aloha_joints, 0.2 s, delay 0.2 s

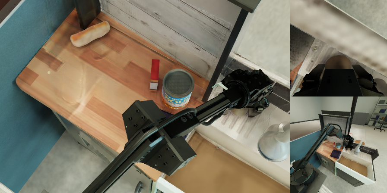R joints -21 50 -22 4 60 -53, 416 -161 15, 0 0 -100, 49 -87 0, 48. Camera 88 -124 825, 28 18 -94, 53 -85 0
[-0.372, 0.870, -0.388, 0.064, 1.047, -0.923, 0.98]

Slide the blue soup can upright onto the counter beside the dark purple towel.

[-0.375, 0.839, -0.385, 0.057, 1.073, -0.916, 1.00]
